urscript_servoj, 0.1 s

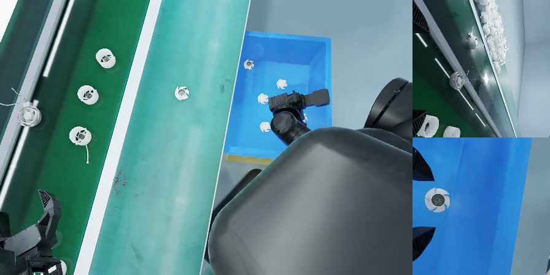R joints 18 -3 -6 -84 -78 -39 -76, 100 -446 -210, -33 -42 -85, -78 63 0, 62. L joints 14 8 26 -128 4 36 -37, 472 339 131, 93 -25 -28, -26 -96 -1, 94. Camera 159 31 766, 15 -16 -98, -72 -70 0
servoj([0.3135, -0.0496, -0.1117, -1.4656, -1.3531, -0.6796, -1.3331]) # right
rq_move(88) # right
servoj([0.2500, 0.1356, 0.4491, -2.2299, 0.0713, 0.6236, -0.6465]) # left
rq_move(0) # left

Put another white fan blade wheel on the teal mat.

servoj([0.2951, -0.0562, -0.1157, -1.4289, -1.3718, -0.6900, -1.3191]) # right
rq_move(86) # right
